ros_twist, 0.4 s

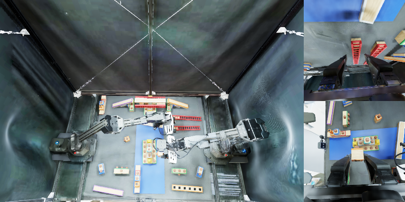R -67 -71 188, -11 58 -81, 99 1 -13, 31. L 139 -176 57, 2 -41 -91, 100 5 1, 53. Camera -248 -11 1233, 45 0 -89, 1 -100 1

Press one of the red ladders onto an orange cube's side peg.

right_twist: {linear: {x: 0.001, y: 0.001, z: 0.001}, angular: {x: 0.00, y: 0.00, z: 0.00}}
right_gripper: {position: 0.000}
left_twist: {linear: {x: -0.001, y: -0.002, z: -0.003}, angular: {x: 0.00, y: 0.00, z: 0.00}}
left_gripper: {position: 0.053}
